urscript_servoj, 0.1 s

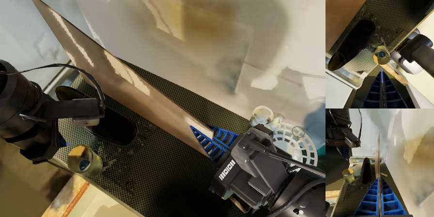R joints -20 -49 0 -112 68 -64 27, 377 -72 259, 21 95 -23, 97 -18 15, 4. L joints 17 159 33 -137 -46 -39 -102, 238 166 190, 2 -1 -100, -70 -71 -1, 2. Camera 236 -130 659, 33 30 -90, 52 -85 -9
servoj([-0.3436, -0.8550, -0.0057, -1.9619, 1.1807, -1.1094, 0.4680]) # right
rq_move(246) # right
servoj([0.2939, 2.7818, 0.5682, -2.3981, -0.8095, -0.6882, -1.7820]) # left
rq_move(249) # left

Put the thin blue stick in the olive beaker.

rq_move(255) # right
servoj([0.5023, 2.9752, 0.5886, -2.3303, -0.8513, -0.5635, -1.8194]) # left
rq_move(255) # left
